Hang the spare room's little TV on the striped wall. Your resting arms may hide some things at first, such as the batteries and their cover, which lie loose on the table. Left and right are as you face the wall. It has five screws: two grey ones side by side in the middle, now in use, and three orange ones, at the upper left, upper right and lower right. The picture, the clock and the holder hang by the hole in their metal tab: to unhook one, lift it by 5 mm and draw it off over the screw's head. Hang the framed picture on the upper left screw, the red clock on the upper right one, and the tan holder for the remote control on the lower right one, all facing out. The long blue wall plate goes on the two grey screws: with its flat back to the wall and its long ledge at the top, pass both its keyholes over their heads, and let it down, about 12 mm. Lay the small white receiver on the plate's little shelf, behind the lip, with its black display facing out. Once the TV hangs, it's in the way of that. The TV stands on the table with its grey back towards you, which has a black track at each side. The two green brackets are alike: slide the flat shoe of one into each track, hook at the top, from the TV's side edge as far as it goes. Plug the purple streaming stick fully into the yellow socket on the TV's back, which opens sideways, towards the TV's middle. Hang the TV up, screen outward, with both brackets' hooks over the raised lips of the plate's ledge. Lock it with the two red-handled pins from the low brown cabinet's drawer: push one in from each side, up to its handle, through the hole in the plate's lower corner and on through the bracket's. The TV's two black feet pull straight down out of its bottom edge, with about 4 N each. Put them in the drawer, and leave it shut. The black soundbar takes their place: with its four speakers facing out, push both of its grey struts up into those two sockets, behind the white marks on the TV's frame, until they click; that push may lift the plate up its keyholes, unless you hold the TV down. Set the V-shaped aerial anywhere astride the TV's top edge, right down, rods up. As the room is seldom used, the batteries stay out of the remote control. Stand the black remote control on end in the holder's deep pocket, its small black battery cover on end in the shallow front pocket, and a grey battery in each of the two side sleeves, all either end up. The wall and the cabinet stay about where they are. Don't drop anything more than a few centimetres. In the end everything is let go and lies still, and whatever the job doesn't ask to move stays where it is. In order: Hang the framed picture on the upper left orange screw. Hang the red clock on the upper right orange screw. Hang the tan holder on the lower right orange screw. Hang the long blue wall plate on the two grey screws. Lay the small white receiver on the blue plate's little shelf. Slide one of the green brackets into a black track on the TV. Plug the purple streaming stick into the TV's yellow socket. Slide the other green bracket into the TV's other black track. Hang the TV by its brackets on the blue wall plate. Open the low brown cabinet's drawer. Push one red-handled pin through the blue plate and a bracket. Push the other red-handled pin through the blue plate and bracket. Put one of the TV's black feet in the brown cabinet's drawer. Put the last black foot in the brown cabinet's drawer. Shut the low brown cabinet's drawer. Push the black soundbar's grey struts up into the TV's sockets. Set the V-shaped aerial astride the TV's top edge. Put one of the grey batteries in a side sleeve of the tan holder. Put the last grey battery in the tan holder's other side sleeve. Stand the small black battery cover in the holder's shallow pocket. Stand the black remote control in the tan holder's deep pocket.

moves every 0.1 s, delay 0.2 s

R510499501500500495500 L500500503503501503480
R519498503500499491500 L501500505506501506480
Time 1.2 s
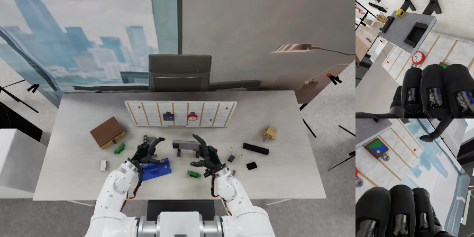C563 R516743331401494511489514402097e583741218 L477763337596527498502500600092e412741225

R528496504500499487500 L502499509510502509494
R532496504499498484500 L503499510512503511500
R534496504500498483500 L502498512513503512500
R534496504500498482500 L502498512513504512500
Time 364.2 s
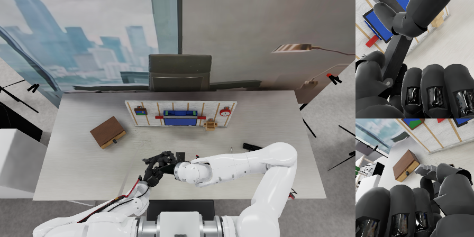C563 R484752330495546588594472521015e595696305 L471766328523478595528595515028e385719243

L501498507
L500498504
L500498502
L500498501
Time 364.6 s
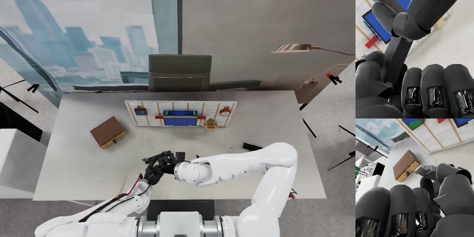C563 R484752330495546589594472520015e595696305 L471766330523479595528595514028e386720244

L500498501
L500498501
L500499501
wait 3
L500499501500500500471
L500499501500500500471
L501499500500500500483
L501499500500500500483
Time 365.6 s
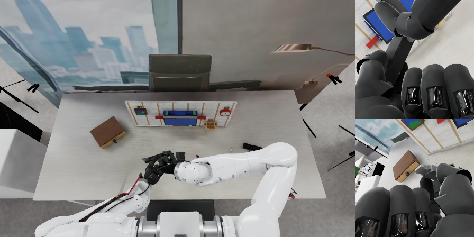C563 R484752330495546589594471520015e595696305 L471766331523479595527595515020e386720244

L501499500500500500483
L501500499
L501500499
hold
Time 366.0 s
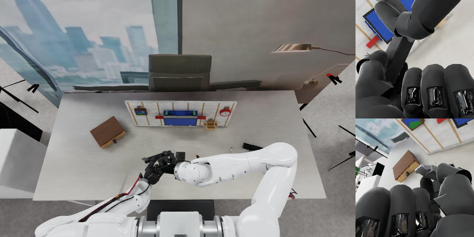C563 R484752330495546589594471520015e595696305 L471766331523479595527595515020e386720244

hold
R500501499500500500520
R500501499500500500520
R500501499500500500514
L498503499
L498503500
L499503500
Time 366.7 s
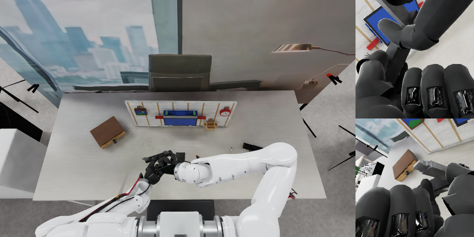C563 R484752330495546588594471521030e595696305 L472765331523478595528595515020e386720244

hold
hold
hold
R498492500
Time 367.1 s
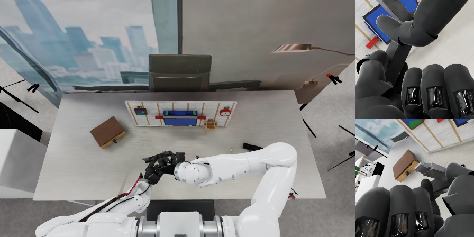C563 R484752330495546589594471520030e594696305 L471765330523479595527595515020e386720244

R495484499
R492475499
R491471499
R494480500
R498492501
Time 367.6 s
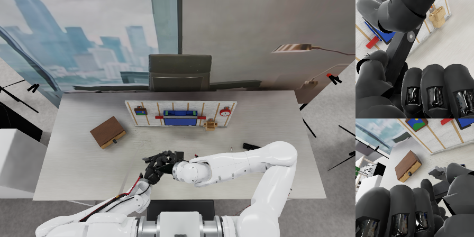C563 R482744329495547588594471520030e594695306 L472765331523479595527595515020e386721244

hold
hold
R501490505498504503494 L505506509500501501490
R502481510495508506494 L511512518500503503490
R502476512495509508500 L515515525499503504490
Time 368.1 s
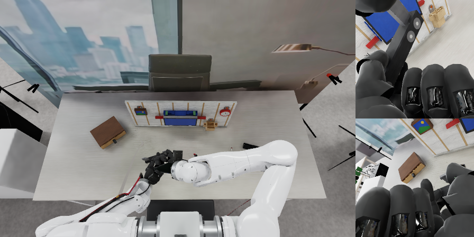C563 R481741329496548588595473519029e593694306 L472767332524479595527595514020e388723245

R502476512495509508500 L517517527499503505490
R502478511495509508500 L517515526500504504490
R501479511495509507500 L517516526500504504490
R502479510494509507500 L517517527499504505490
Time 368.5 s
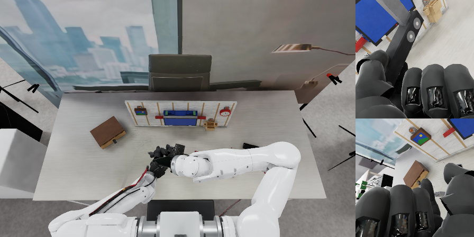C563 R482732334502555584599485508026e595694305 L479774341531482594521597511020e394730251

R501478511495509507500 L517517528499504505490
R501486509498506505500 L511509519500502503490
R500486508497505505500 L511510518500502503490
R502483509495507506500 L515516522499503504490
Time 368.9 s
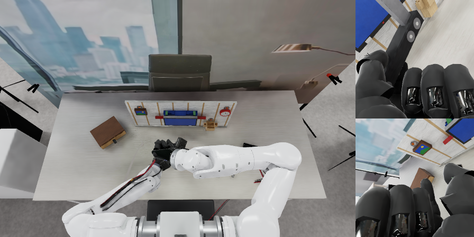C563 R483725337506560580600493498026e595695305 L484780350536486592515598509020e401735258

R502478513495509508500 L517518528499503505490
R501486508497506505500 L512510519500502503490
R500485508497506504500 L512509518500503503490
R501482509495508506500 L515515522499504504490
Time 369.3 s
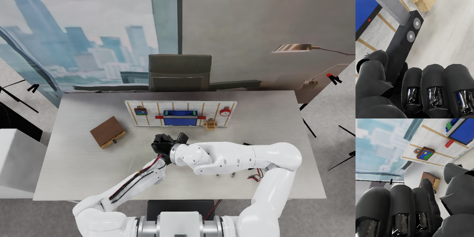C563 R483718340508566575599502488026e594695306 L490786359541489591509599508020e410739265

R501476513496509508500 L517517528499504504490
R500485508497505505500 L511510519500502503490
R500485509497506505500 L509508521500502503490
R502482511495509507500 L511511527499503503490
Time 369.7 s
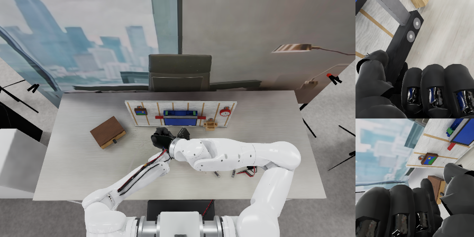C563 R484712343510572569597508478026e593694306 L495792367546493589505600506020e416740272

R501479512495509507500 L511509530500502503490
R501481514494510509500 L506504529e521500516
R502480516493513511500 L503501530
R503485517492514511500 L499499520
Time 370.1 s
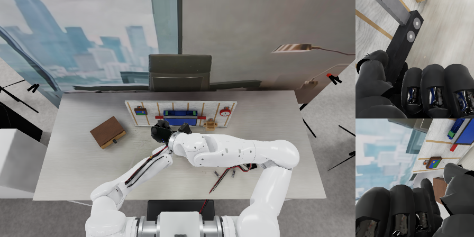C563 R484706347510578562593514466026e591693308 L499796377549495587500600505020e423740279

R502489516492513511500 L499497508
R502496516491513511500e490512503
R502500516491513511500e490514502
R501508515491513511500
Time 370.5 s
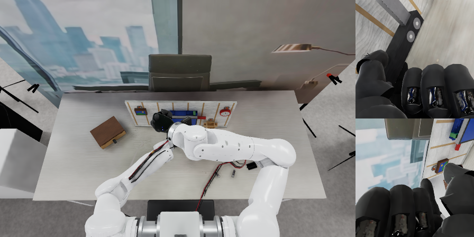C563 R486700354508587549579524444026e588695309 L499796383549495587500600506020e427739282

R502512515491514511500
R502518515490514511500
R502521516490513511500
R503528516491513511500
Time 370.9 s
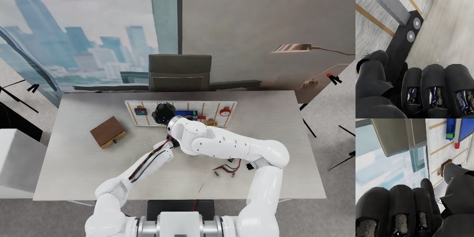C563 R487704360502593537562528427026e585701309 L499796383549495587500600506020e427739282

R503532516491513511500
R502536514490513510500
R502537514490513510500
R501525508494507506500
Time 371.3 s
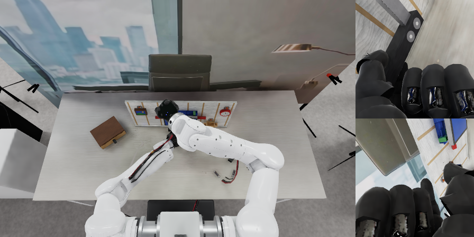C563 R488713366494596527545527415026e583707308 L499795383549495587500600506020e427739282

R502525509494508506500
R502529513492512510500
R501523509494508506500
R501523509494507506500
